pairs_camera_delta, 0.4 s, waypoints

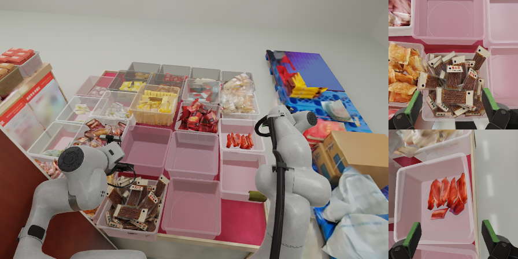R 465 -14 1268, -23 11 97, 94 28 19, 91. L -317 162 864, 1 25 97, 100 5 -3, 90. Camera 1191, 3 -68 -73

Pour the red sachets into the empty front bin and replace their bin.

R: position x=+9 y=+21 z=+110 rotation rx=+2.7 ry=+0.8 rz=-2.2
